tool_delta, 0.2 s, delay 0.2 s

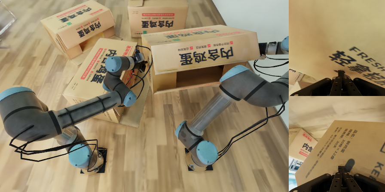R 622 679 832, -76 43 49, -41 27 -87, 0. L -8 670 713, 51 58 63, 35 53 -77, 0. Camera 1060, -2 83 56, 100 2 0

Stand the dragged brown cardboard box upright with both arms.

R493546440516495554499 L525475515484512468501
